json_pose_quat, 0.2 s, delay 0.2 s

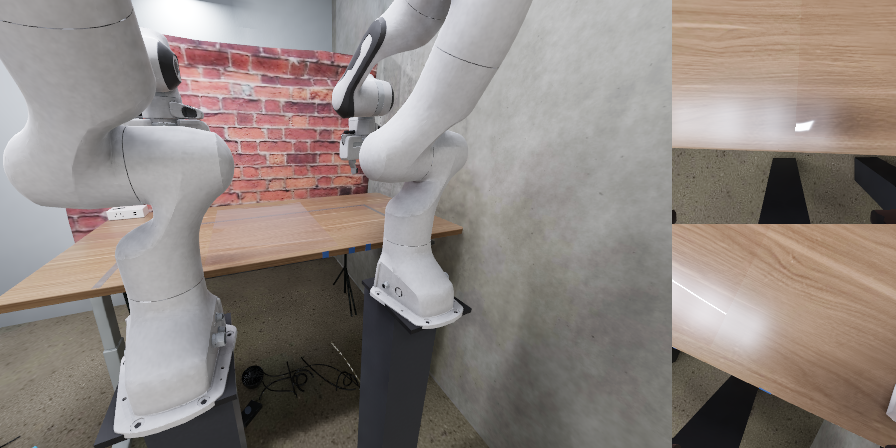R 336 -312 264, -5 -4 -100, 40 -92 1, 78. L 332 253 303, 0 0 -100, -1 -100 0, 78. Camera -458 138 382, 86 -38 -34, -40 -92 0
{"right": {"position": [0.336, -0.312, 0.264], "rotation": [0.012, 0.979, 0.202, -0.029], "gripper": 0.078}, "left": {"position": [0.332, 0.253, 0.303], "rotation": [0.000, -1.000, 0.006, -0.002], "gripper": 0.078}}

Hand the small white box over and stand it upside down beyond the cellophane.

{"right": {"position": [0.342, -0.370, 0.218], "rotation": [0.030, 0.918, 0.393, -0.039]}}
